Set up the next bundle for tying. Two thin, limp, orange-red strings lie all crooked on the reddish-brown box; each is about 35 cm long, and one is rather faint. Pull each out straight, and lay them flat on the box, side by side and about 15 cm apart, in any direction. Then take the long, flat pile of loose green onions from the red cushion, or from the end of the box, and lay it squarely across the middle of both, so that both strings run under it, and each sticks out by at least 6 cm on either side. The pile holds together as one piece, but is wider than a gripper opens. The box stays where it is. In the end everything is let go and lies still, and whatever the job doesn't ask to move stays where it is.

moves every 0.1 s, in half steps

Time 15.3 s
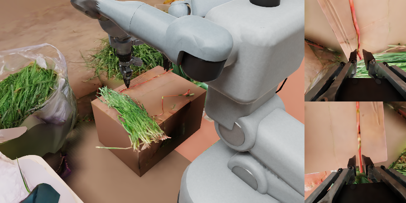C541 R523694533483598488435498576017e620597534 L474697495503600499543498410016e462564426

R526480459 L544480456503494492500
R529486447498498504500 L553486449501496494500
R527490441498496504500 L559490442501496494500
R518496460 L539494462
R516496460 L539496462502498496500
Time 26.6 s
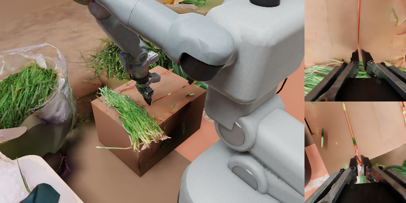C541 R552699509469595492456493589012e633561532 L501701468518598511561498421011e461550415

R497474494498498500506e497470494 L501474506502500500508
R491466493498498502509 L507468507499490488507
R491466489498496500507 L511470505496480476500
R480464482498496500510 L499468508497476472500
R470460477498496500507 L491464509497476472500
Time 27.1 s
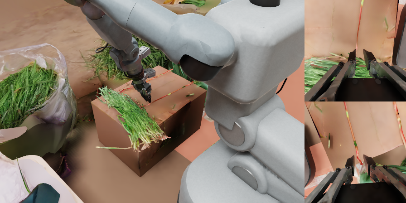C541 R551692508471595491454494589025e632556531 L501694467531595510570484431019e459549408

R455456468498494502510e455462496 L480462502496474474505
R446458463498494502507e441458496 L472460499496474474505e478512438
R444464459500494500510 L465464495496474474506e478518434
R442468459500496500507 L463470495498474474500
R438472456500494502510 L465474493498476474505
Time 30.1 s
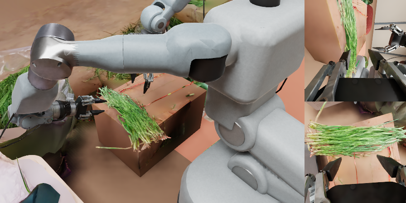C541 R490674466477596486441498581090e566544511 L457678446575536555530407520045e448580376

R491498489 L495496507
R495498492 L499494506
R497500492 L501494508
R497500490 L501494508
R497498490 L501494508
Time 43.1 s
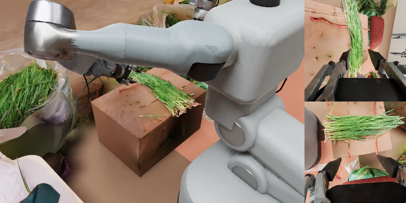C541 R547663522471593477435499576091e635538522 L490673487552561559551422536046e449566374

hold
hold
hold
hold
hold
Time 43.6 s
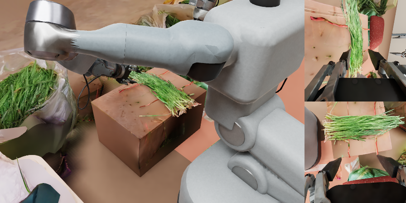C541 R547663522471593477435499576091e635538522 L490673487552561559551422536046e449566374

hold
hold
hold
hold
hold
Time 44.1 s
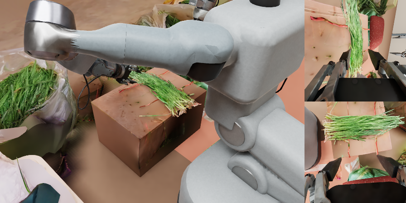C541 R547663522471593477435499576091e635538522 L490673487552561559551422536046e449566374

done
